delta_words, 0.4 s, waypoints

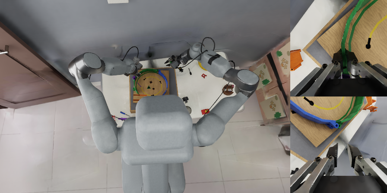R 162 1118 629, -55 81 20, -64 -57 52, 23. L -64 1203 570, 16 97 21, 79 0 -61, 6. Camera 1316, 0 95 31, 100 0 0

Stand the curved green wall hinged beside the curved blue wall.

R right 0 tipaway 0 open 1 L right 7 down 1 near 6 tipaway 0 close 6
